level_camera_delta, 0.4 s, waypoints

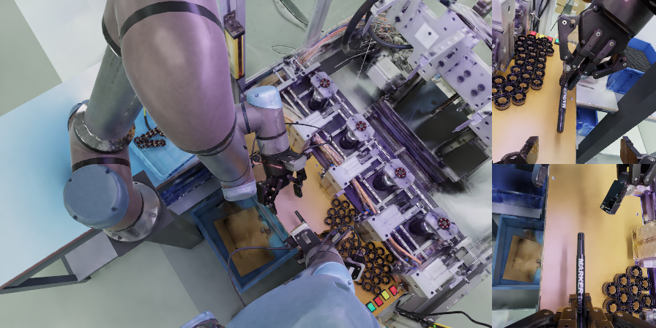R 186 893 55, 11 93 34, 79 -29 54, 10. L 109 874 144, 23 68 -70, -79 -30 -54, 88. Camera 1178, 0 96 28, 100 0 0

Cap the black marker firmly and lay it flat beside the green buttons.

R500500500500500500490 L470510571504462525499
